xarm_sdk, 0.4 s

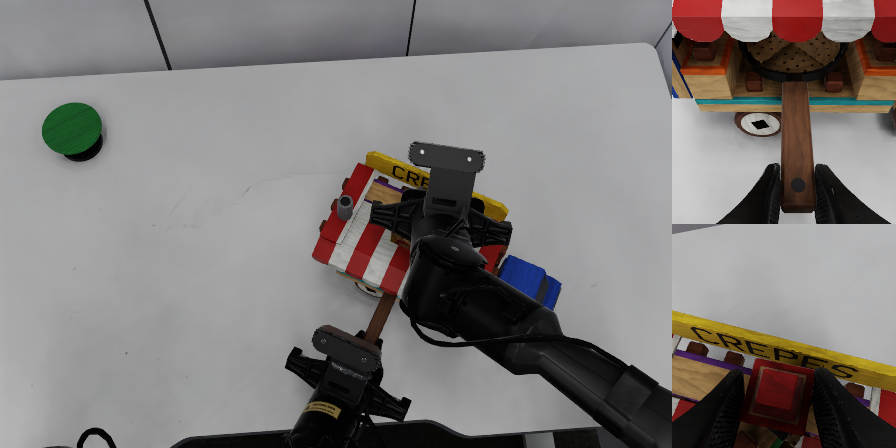R 363 -150 220, 68 -16 -71, -24 -97 0, 36. L 229 -63 103, 73 -39 -57, -47 -88 1, 17. Camera 24 -13 940, 40 -2 -92, -6 -100 0
right.set_servo_cartesian([362.5, -150.4, 220.2, -179.7, -44.7, -14.0])
right.set_gripper_position(304)
left.set_servo_cartesian([229.3, -63.4, 102.9, 179.4, -55.6, -27.7])
left.set_gripper_position(145)

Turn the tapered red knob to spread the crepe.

right.set_servo_cartesian([359.9, -152.5, 221.0, -179.6, -44.5, -13.6])
right.set_gripper_position(0)
left.set_servo_cartesian([229.0, -63.6, 102.7, 179.7, -55.5, -28.0])
left.set_gripper_position(0)
